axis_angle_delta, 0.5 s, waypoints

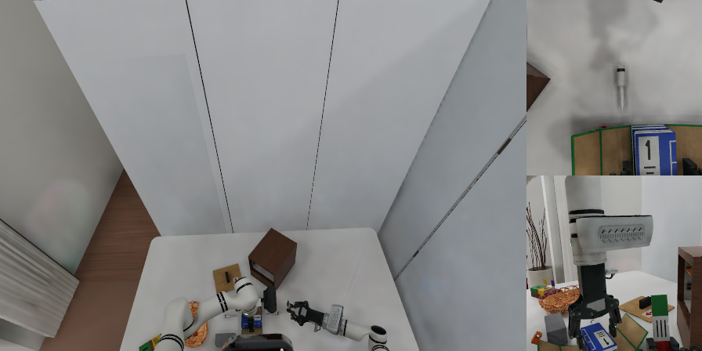R 305 -124 115, 42 88 -21, 90 -43 0, 15. L 290 36 50, 0 0 -100, -100 0 0, 59. Camera -48 -35 1271, 69 -1 -72, -4 -100 -3

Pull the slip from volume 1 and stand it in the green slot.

right position: 0.1 10.4 0.0; gripper: 0.0
left position: 1.1 2.8 10.9; rotation: -0.04 0.25 0.97 26.5; gripper: 2.0
